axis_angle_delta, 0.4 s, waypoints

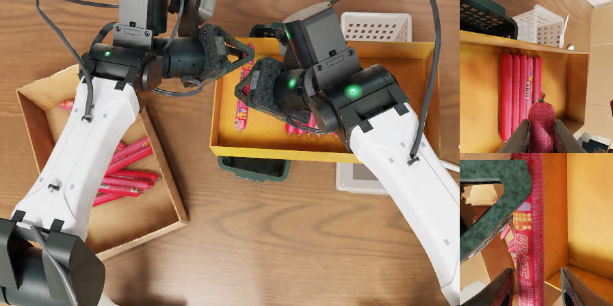R 379 30 225, 23 65 -73, -10 -72 -68, 34. L 442 38 225, 26 -78 -57, -2 -59 81, 16. Camera 144 -3 875, 21 9 -97, 2 -100 -9

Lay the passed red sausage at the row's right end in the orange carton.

right position: 0.0 -0.6 1.4; rotation: 0.48 -0.88 0.07 1.9; gripper: 3.4
left position: 0.0 0.3 -0.5; rotation: 0.97 0.03 0.22 1.3; gripper: 1.0
